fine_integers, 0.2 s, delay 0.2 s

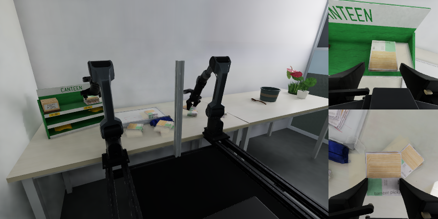R 282 -311 96, 28 10 -95, 36 -93 1, 69. L 442 375 206, 70 22 -68, 31 -95 0, 87. Camera -714 328 519, 86 -36 -36, -38 -93 1
28236,-31051,9631,-30062,-5626,-4631,6890,44157,37454,20553,-27351,-4344,-12026,8691

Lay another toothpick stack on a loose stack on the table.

22690,-22063,12521,-27271,-12187,-4198,5788,35848,34408,22712,-27561,-4403,-11672,8772
